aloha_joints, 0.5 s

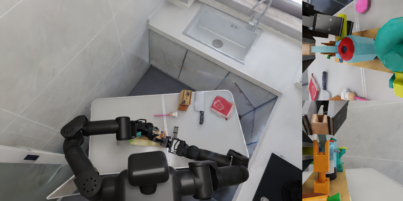R joints -7 -62 65 -121 -115 1 20, 250 -27 195, 39 92 -10, -1 -11 -99, 14. L joints -75 37 -89 -127 -118 -52 13, 279 -69 238, -9 -64 -77, 99 -14 0, 19. Camera 76 -20 1373, 35 -2 -93, -8 -100 0
[-1.313, 0.645, -1.547, -2.222, -2.065, -0.905, 0.228, 0.18, -0.126, -1.088, 1.136, -2.112, -2.009, 0.021, 0.354, 0.13]

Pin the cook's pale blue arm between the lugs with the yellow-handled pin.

[-1.314, 0.646, -1.546, -2.226, -2.059, -0.907, 0.227, 0.07, -0.108, -1.094, 1.138, -2.119, -2.003, -0.006, 0.361, 0.27]
